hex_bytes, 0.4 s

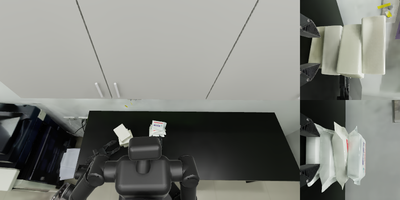R 52 1378 490, 0 19 98, 100 0 0, 56. L -277 1349 410, 80 13 59, 59 0 -80, 54. Camera 1405, 0 85 53, 100 0 0

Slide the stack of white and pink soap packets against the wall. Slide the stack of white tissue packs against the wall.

80B7FE8468008017FF7C87D07CA84D7B080180C7CA
